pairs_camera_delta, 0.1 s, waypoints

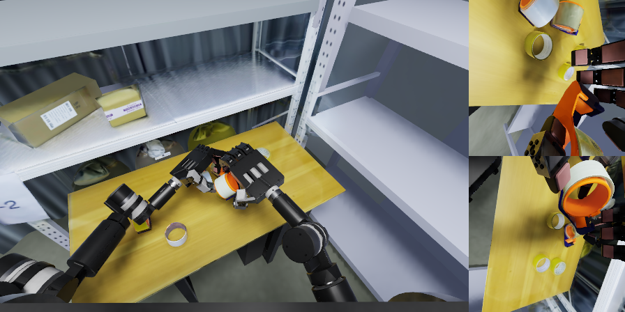R 15 107 780, -86 27 43, 18 -63 75, 95, tips -33 88 164, 16 190 211, 12 214 185, 12 233 155. L -44 87 862, 97 5 -23, -24 41 -88, 55, tips -33 -95 157, 5 -182 187, -27 -181 147, -35 -183 108. Base. Camera 932, 1 -67 -75

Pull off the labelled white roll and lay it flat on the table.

R: position x=-8 y=+0 z=+3 grip=-7 thumb thumb_x=+0 thumb_y=+0 thumb_z=-1 index index_x=-9 index_y=-7 index_z=-6 middle middle_x=-9 middle_y=-6 middle_z=-5 ring ring_x=-9 ring_y=-7 ring_z=-5 | L: position x=+0 y=+0 z=+0 rotation rx=+0.1 ry=+0.0 rz=+0.0 grip=-3 thumb thumb_x=+0 thumb_y=+0 thumb_z=+0 index index_x=-1 index_y=-1 index_z=+1 middle middle_x=-1 middle_y=-1 middle_z=+1 ring ring_x=+0 ring_y=+0 ring_z=+0 | base forward=+0 left=+0 turn_left=+0.0
